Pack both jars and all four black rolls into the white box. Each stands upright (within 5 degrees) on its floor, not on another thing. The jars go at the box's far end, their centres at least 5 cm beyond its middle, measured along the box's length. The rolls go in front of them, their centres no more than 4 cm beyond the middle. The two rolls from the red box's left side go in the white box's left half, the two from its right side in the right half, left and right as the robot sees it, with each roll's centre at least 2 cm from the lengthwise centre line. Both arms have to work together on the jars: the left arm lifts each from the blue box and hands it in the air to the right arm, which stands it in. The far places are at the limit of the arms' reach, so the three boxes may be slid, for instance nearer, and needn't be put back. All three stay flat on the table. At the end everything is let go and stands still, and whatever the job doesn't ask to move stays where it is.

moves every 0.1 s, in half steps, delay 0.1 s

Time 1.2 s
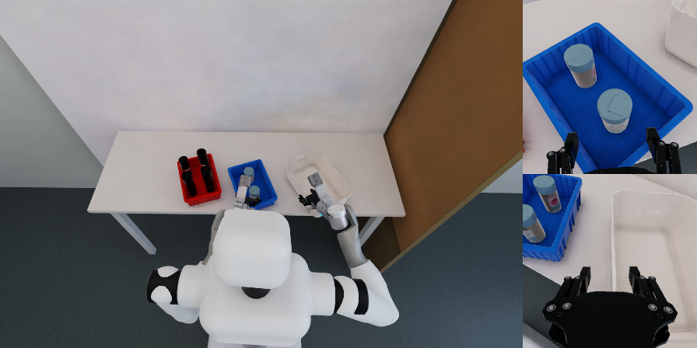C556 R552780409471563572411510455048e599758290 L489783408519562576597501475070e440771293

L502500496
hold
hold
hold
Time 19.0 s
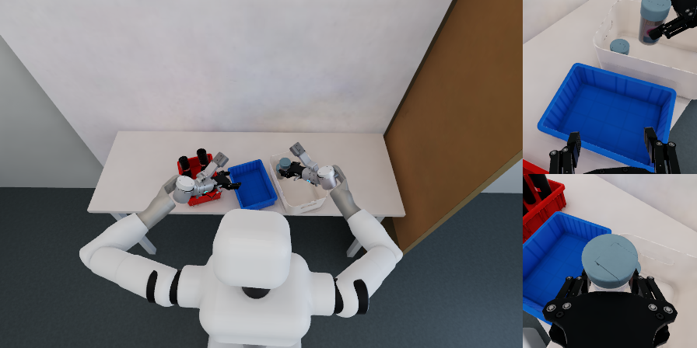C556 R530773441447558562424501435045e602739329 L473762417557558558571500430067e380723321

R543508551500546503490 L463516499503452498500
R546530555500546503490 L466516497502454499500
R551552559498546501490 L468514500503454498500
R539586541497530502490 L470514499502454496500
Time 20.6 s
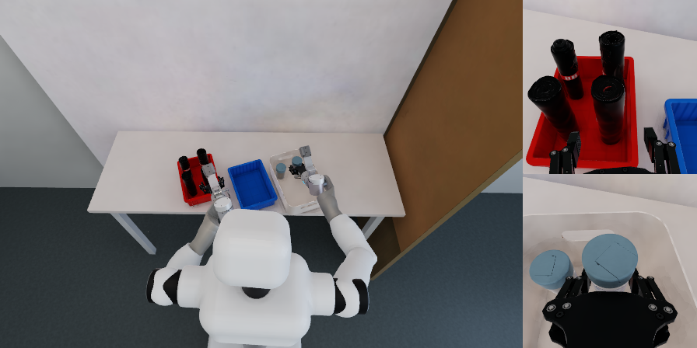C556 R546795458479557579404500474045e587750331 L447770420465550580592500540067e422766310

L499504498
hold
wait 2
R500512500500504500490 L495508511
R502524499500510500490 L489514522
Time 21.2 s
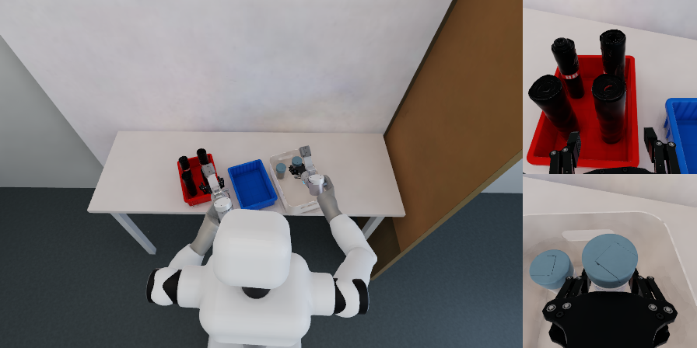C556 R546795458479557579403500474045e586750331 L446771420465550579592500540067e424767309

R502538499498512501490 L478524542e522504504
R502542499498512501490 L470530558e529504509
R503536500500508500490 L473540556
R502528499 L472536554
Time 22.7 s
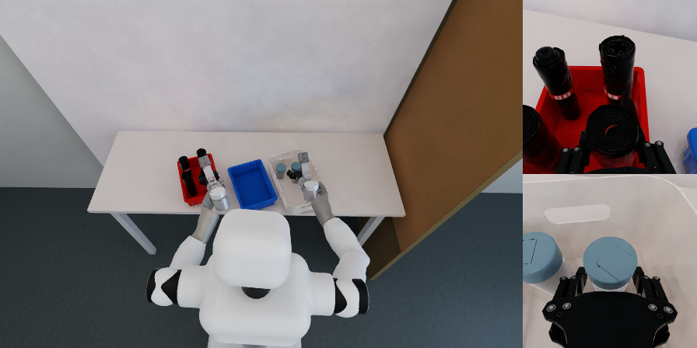C556 R546805458485557581402500482057e582753330 L439782438464550579591501541045e428766315

R504442478 L500414503
R507426471 L500386503
R512414465 L513364505503504498490e551492538
R517410459503502500500 L525364504503508498490e563488544
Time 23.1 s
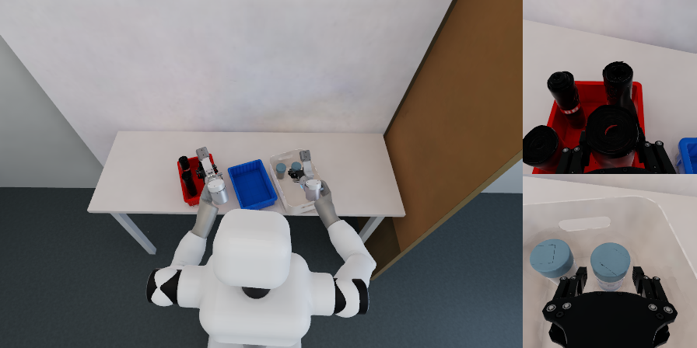C556 R547795452486558580402500482057e587754326 L439766437465551578592502540045e432765319

R530414452506504501500 L569400505505520497490
R538420449506506501500 L607436506505530497490
R559442441506510501500 L633476505502538499490
R570454439507512503500 L636490505502540499490
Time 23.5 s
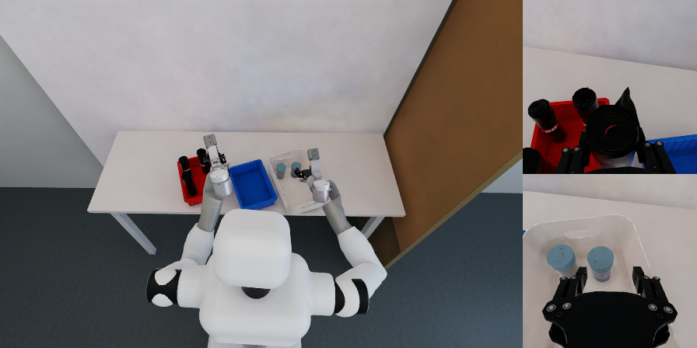C556 R554779443489556582401500486057e595754317 L455749438478550584597500525045e440763326

R582472435506514501500 L636500502500540500490
R582472435507514500500 L632500503501538502490
R583474434507516500500e532494417 L634500503501538502490e477474540
R583474434507516500500e529490416 L633500502501540502490e472468551
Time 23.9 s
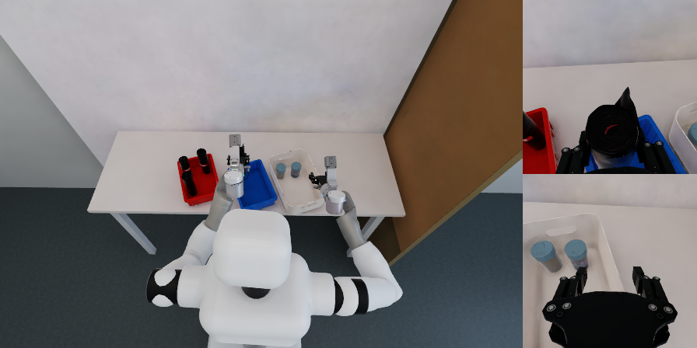C556 R569773430496553585400500496057e603753303 L483749439503550586600499497045e441761330

R581474434506514501500 L626498505502538503490
R580474436504514499500 L628500505501538502490
R575476443506514498500 L631500506501538502490e497452558
R567480446506512498500 L630498504501538502490e499444562
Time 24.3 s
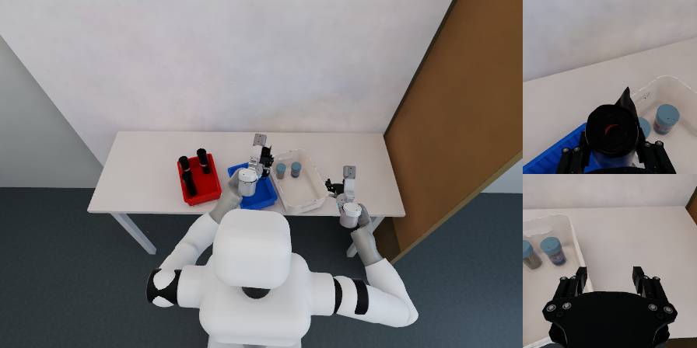C556 R585768418505549587400500506057e609749287 L510750439528550582595499469045e439755339

R551486457504508499500 L627498506502538503490
R539488468502506499500 L627498506501538502490
R520492483 L624518506501534502490
R507494495 L617538506503530500490
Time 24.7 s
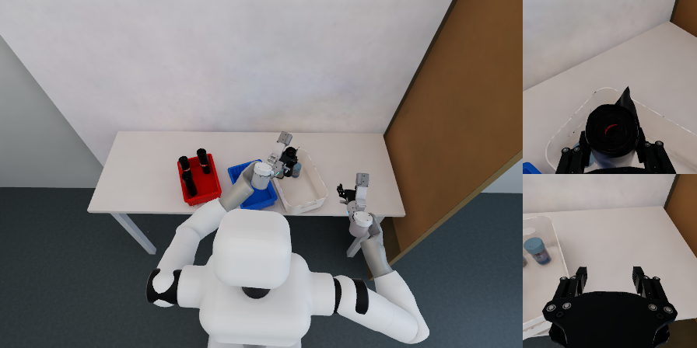C556 R595765410511547588401500512057e611745277 L537751439549550571583499444045e441745349

L586578503501520502490
R498496501 L554600504500508503490e528490505
R498496501 L526592502e517498500
R498496501 L516564499
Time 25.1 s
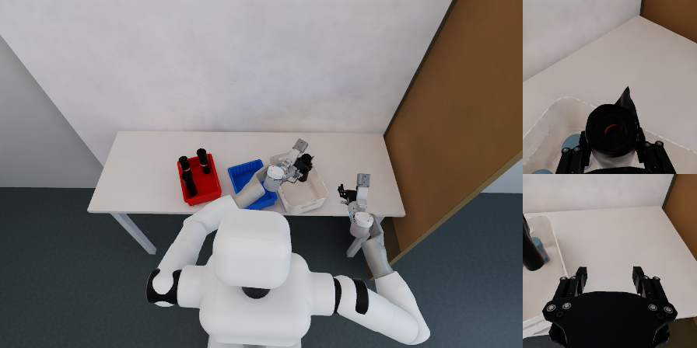C556 R595765410511547587401500512057e611745277 L552766440557550565575500434045e448740352

L508526501
L503512498
hold
hold
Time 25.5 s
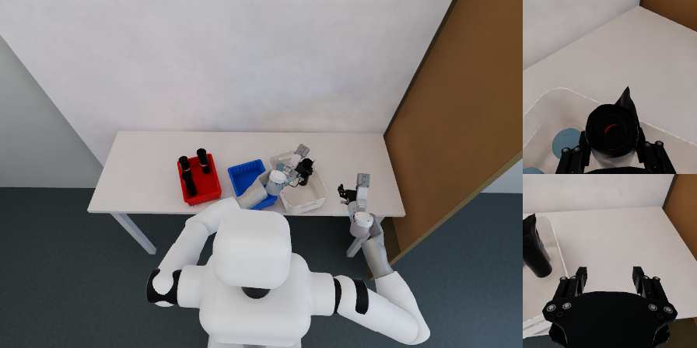C556 R595765410511547588401500512057e611745277 L554772440557550565575500434045e450741352

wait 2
L503510500
L503522500
L502538499
L500544500
L499540498
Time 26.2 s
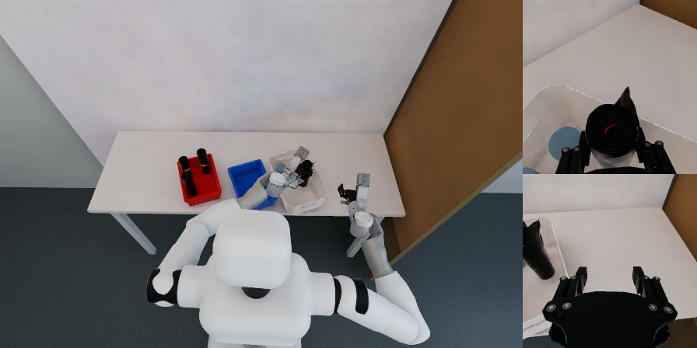C556 R595765410511547588401500512057e611745277 L554776440557550565575500434045e450741351

L499530498
L502516499500500500524e497492507
L502508499500500500524e497488510
L497502502501500502519
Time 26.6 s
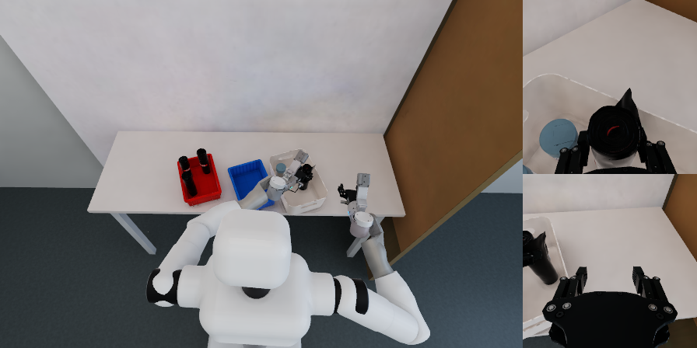C556 R595765410511547588401500512057e611745277 L555781440557550565575499434056e451742351

L495504503
L495504503
L497504502
hold
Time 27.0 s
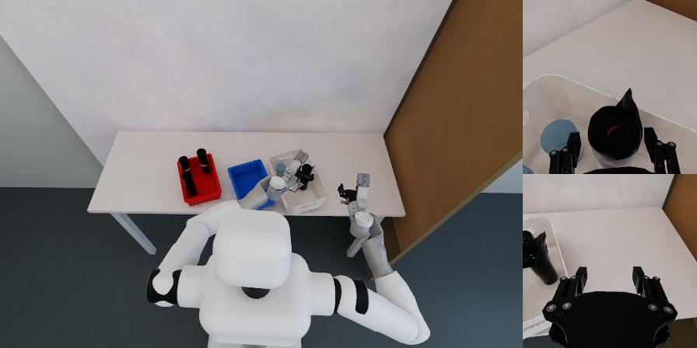C556 R595765410511547588401500512057e611745277 L555782440557550565575500434067e450741351

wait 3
L489490488
L477480474
L455464453
L435454438500498500500
L407458455502486499500
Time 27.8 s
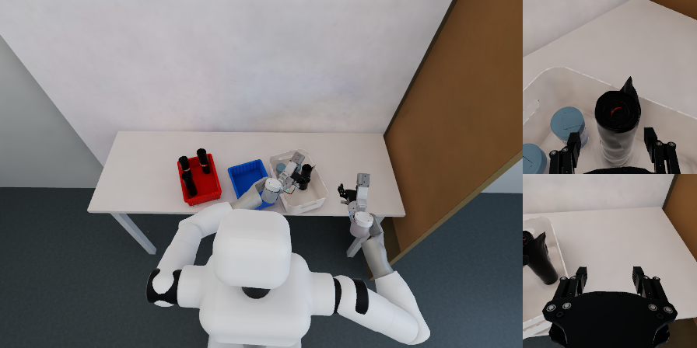C556 R595765410511547588401500512057e611745277 L547777434556550566576501435067e441744350

L391468474500476497500
L378486497499470498500
L377494513500466500500
L375500520500462500500
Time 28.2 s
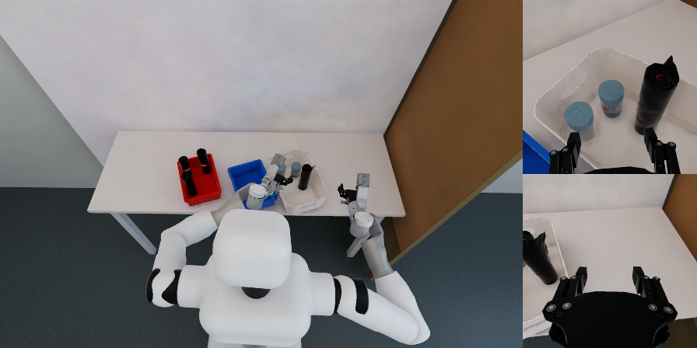C556 R595765410511547588401500512057e611745277 L525771431543550575587501450067e426749343

L376500521499462498500
L376498521499462498500
L374498522500462500500
L376498521502464499500
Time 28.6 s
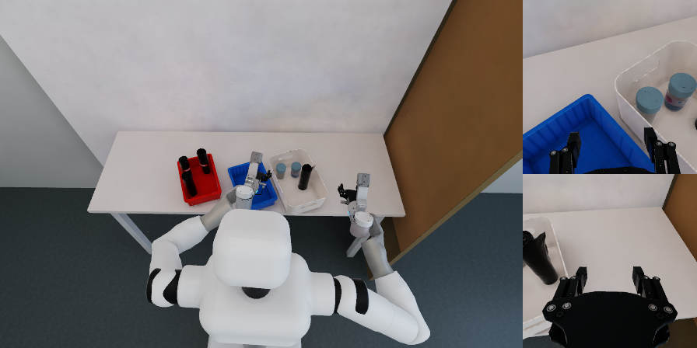C556 R595765410511547588401500512057e611745277 L499771436521550584597501475067e419752337

L373500521500462497500
L371500522499462498500e489516471
L374500522500462500500e496518473
L373500521500462500500
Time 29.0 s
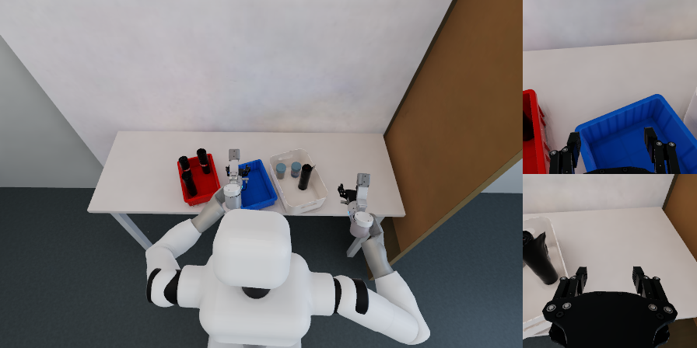C556 R595765410511547588401500512057e611745277 L473771440498550587600501502067e415754332

L373502521499462498500
L376500521500462500500
L383500521500464500500e511510492
L413500515500474500500e517512493
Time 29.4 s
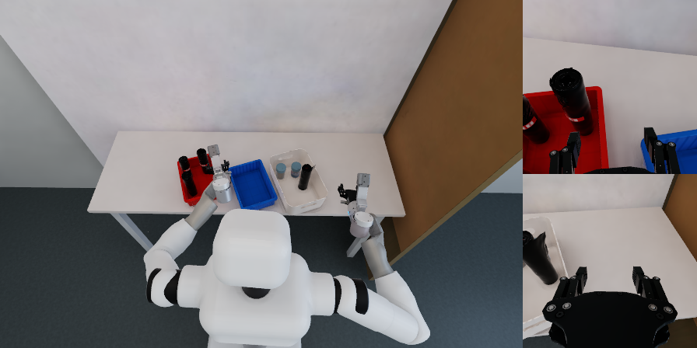C556 R595765410511547588401500512057e611745277 L449771445475549583596500528067e414755330

L438504509499482498500
L471504503499492498500
L488500501
hold
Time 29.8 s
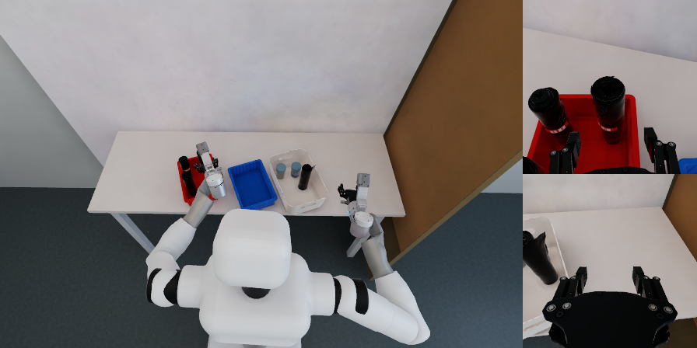C556 R595765410511547588401500512057e611745277 L438771447467550580593500538067e416756329

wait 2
L491510519
L484522536
L473536558
L468546573
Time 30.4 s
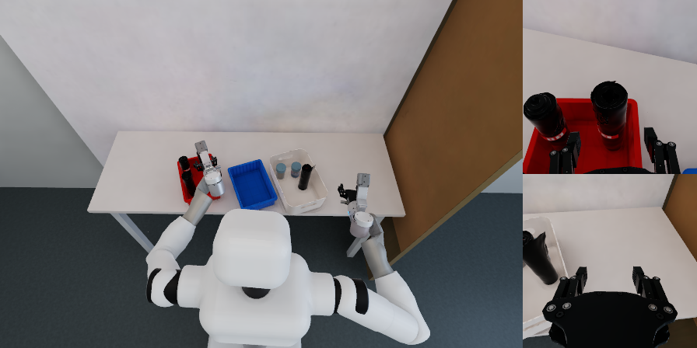C556 R595765410511547588401500512057e611745277 L436774452468550580593499538067e416755331

L470542562e525486532
L477530548e524490527
L491518526498498501461
L494504512498498501461
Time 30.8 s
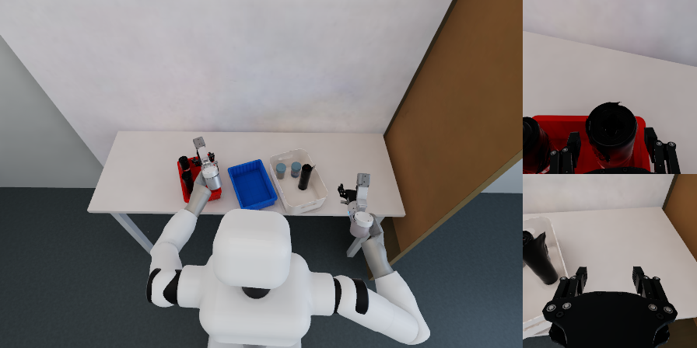C556 R595765410511547588401500512057e611745277 L431781463467550580592500538062e420752336

L502500503500500500472
L503500500500500500486
L503500500500500500486
L503500500500500500486
L503480500
L503458500
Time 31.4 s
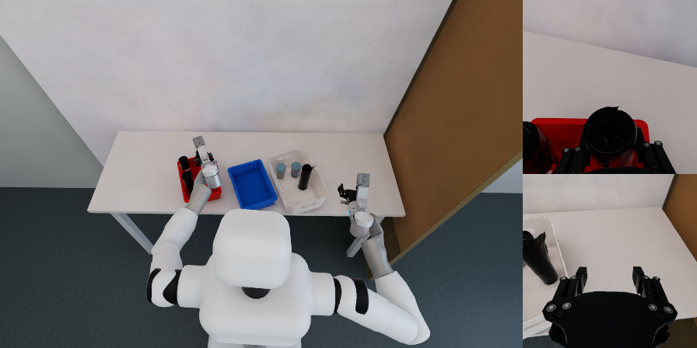C556 R595765410511547588401500512057e611745277 L430781463466550579592501539043e420752338

L501412504
L498380504
L509362496504504499490
L522362487504508499490
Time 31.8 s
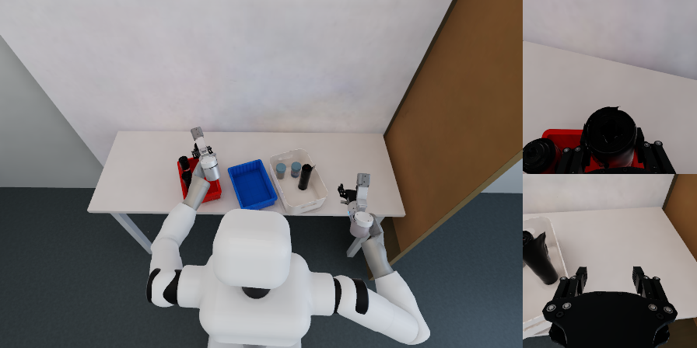C556 R595765410511547588401500512057e611745277 L431765463467551579592501538043e420750340

L557402460504518499490
L588438438504526499490e518532473
L607482423500532500490e523546457
L610498420500532497490
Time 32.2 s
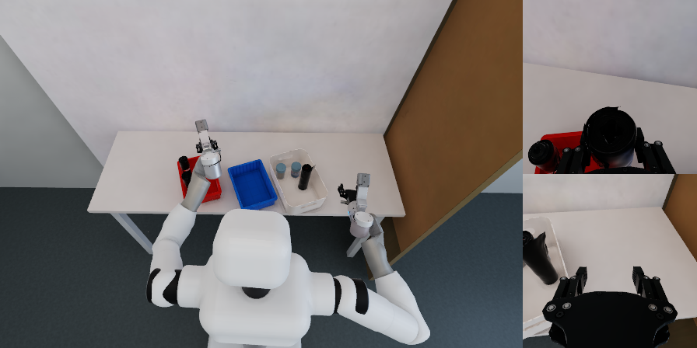C556 R595765410511547588401500512057e611745277 L444748454478550584597501525043e420751338

L610504420502532499490
L615504420500534500490
L618504424500534500490
L620500431500534500490
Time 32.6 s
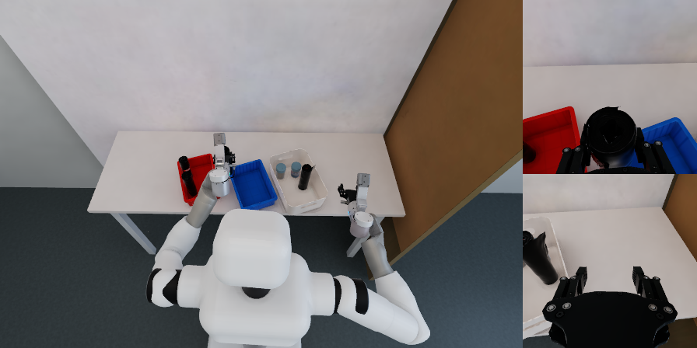C556 R595765410511547588401500512057e611745277 L467749438498550587600500502043e422757331

L626502439500534500490
L630500445500536500490
L632502454500536500490
L632498461500534500490
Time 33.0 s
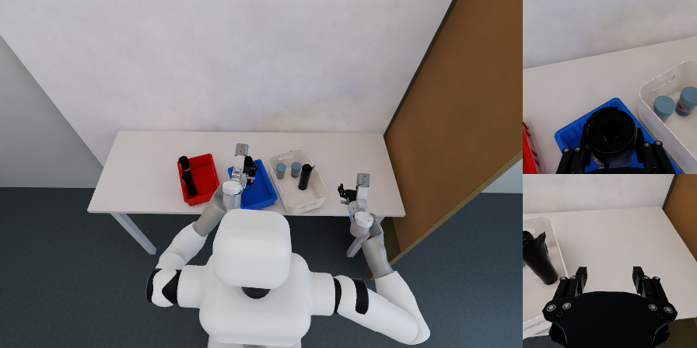C556 R595765410511547588401500512057e611745277 L492750427519550584597500478043e426759330

L634500472501534502490
L636500478503534500490
L634500489503532500490
L635500493501532502490e532454563
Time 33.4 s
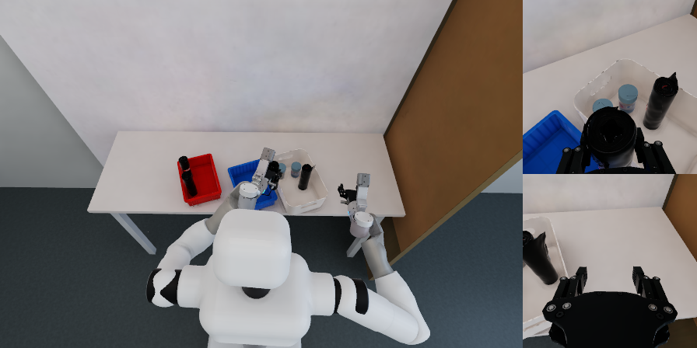C556 R595765410511547588401500512057e611745277 L519750421539550577589500455043e432756337

L635498498501532502490e535444568
L633496502501532502490
L629514502501530502490
L624532503501528502490
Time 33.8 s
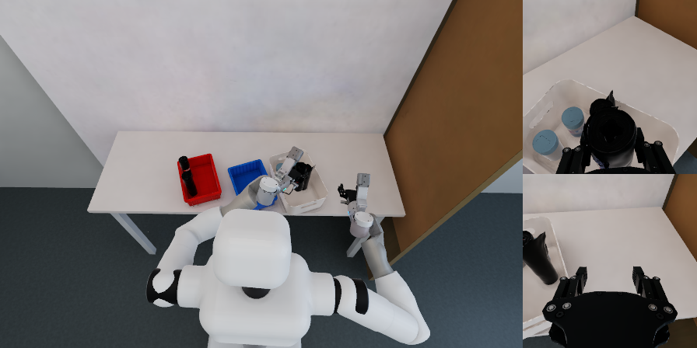C556 R595765410511547588401500512057e611745277 L547751420556550566576499435043e440747347

L582574501501518502490
L541604503501510502490
L511602502e498504497
L502574499
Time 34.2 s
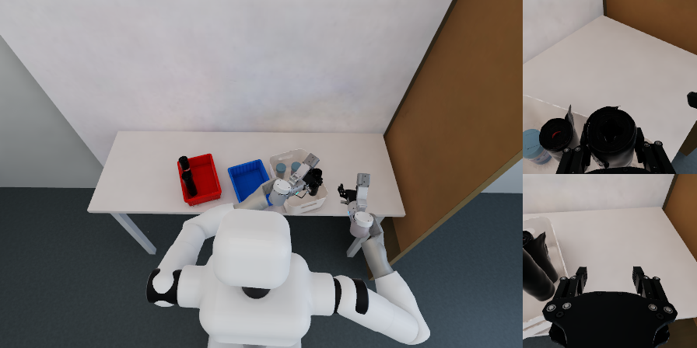C556 R595765410511547588401500512057e611745277 L562765420564549559568500426043e446743350

L498532501
L497512502
hold
hold
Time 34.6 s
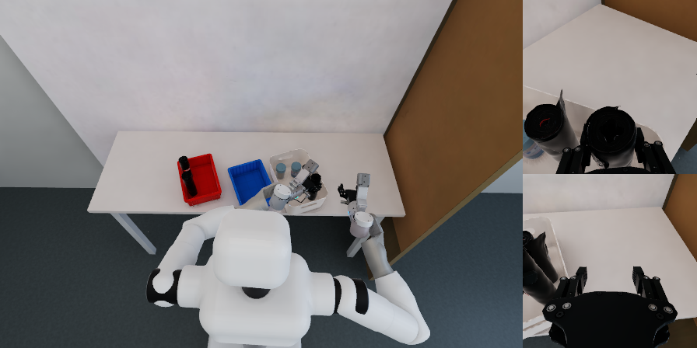C556 R595765410511547588401500512057e611745277 L562772420564550558567500426043e446744350

hold
L498512501
L500524500
L499540498
L500544497
L500538497
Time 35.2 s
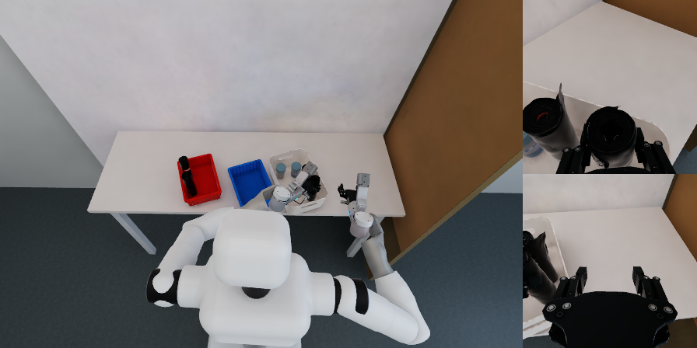C556 R595765410511547588401500512057e611745277 L562776420564550559568500426043e446745349

L502528496
L503516498500500500526
L503508498500500500526e500492507
L503502498500500500520e499490508
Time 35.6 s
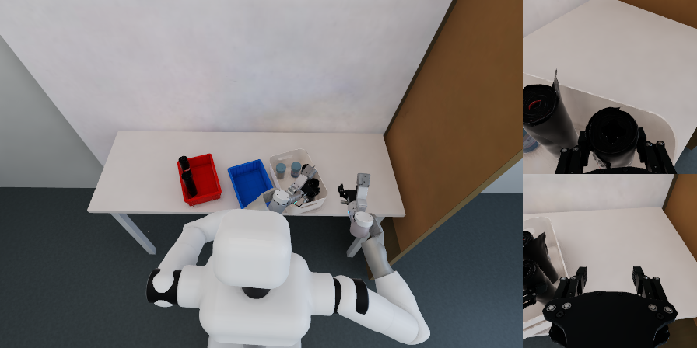C556 R595765410511547588401500512057e611745277 L562781420564550559568500427055e446746348

L498502501501500502505
hold
hold
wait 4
L488486489
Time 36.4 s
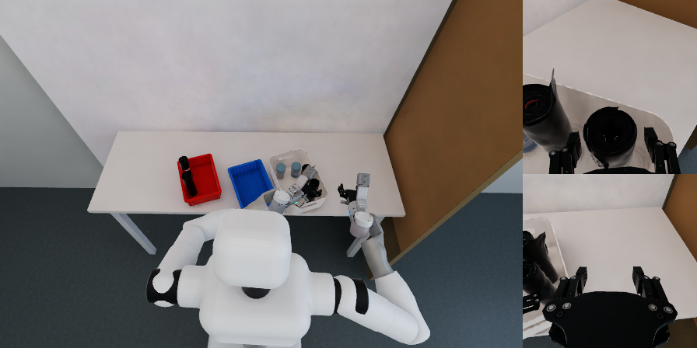C556 R595765410511547588401500512057e611745277 L562782420564550559568500426068e445745349

L477472477
L446452465500496500500
L419444457499492498500
L391458469500486497500
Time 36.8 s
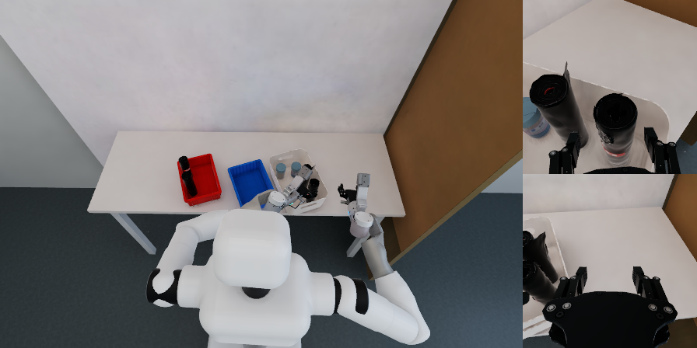C556 R595765410511547588401500512057e611745277 L553776415561551561570501428068e437746347

L374478484500480497500
L365496492500476500500
L367498495500476500500
L367498495499476498500
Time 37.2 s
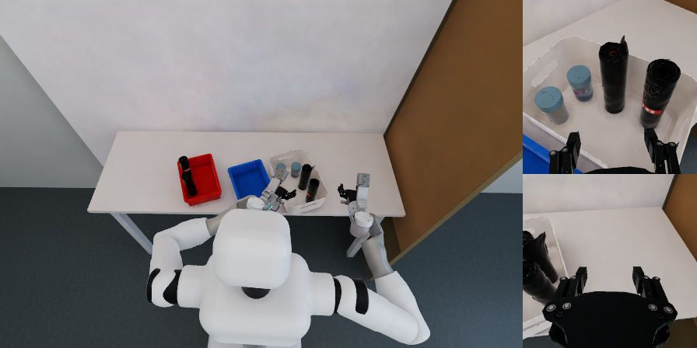C556 R595765410511547588401500512057e611745277 L528772413552550569580501440068e419749340

L364496498499474498500
L366498497500474500500e427500434
L366498497500474500500e430496432
L364500498500474500500
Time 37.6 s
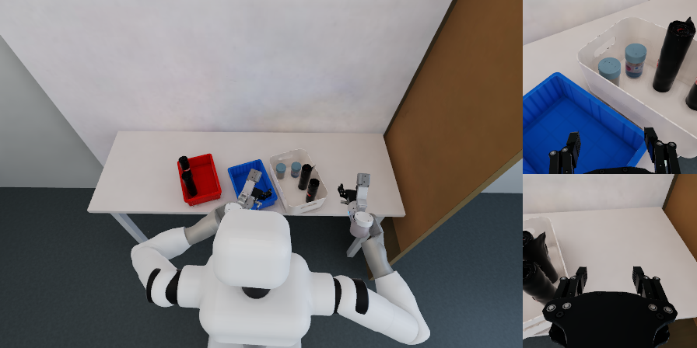C556 R595765410511547588401500512057e611745277 L500771413538550578589501455068e403748328

L362498499502474499500
L364498498500474500500
L364500498500474500500
L364496498500474500500
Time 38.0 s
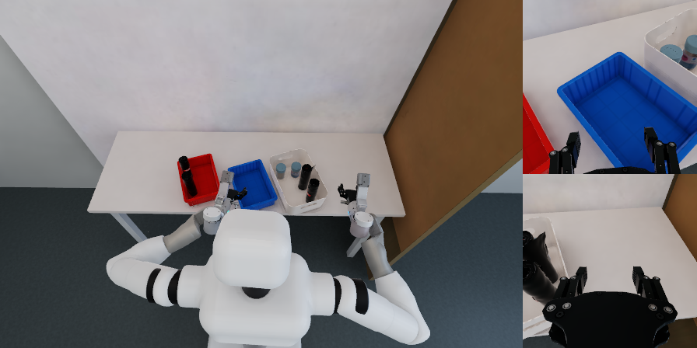C556 R595765410511547588401500512057e611745277 L473771413523550583596500473068e389742316

L363500496500474500500
L362498499501474502500
L364500498500474503500
L370498499500476503500e464434459
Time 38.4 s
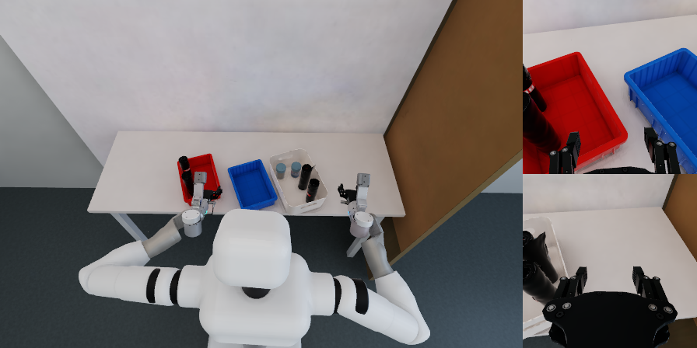C556 R595765410511547588401500512057e611745277 L445771413507550586600500492068e378730306

L375498500500476500500e470432465
L404500499500482500500
L431500499500488503500
L467500499
